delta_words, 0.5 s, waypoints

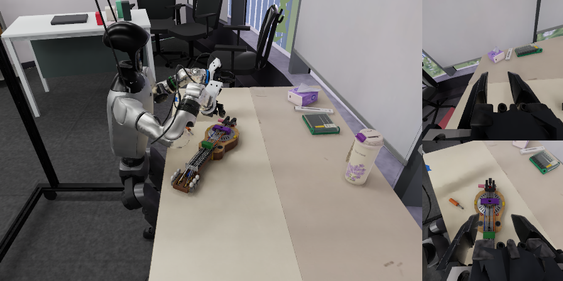R 16 576 959, 30 71 64, 90 0 -43, 58. L 94 591 1301, 97 14 22, 17 30 -94, 35. Camera 768, 0 59 81, 100 0 0

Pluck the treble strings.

done
